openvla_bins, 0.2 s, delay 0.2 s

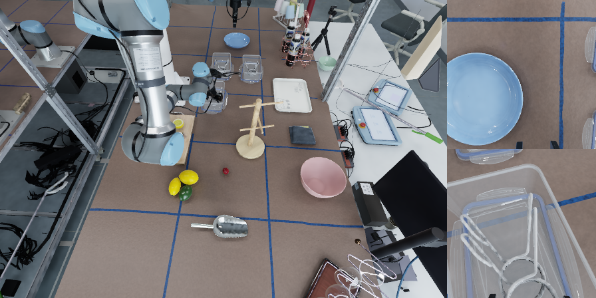R -62 -292 1359, 15 25 96, 91 34 -23, 68. L 77 -857 1572, -1 57 82, -6 82 -57, 31. Camera 1002, 1 -57 -82

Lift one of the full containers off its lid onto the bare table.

126 123 112 128 130 131 198 116 163 111 127 128 128 91
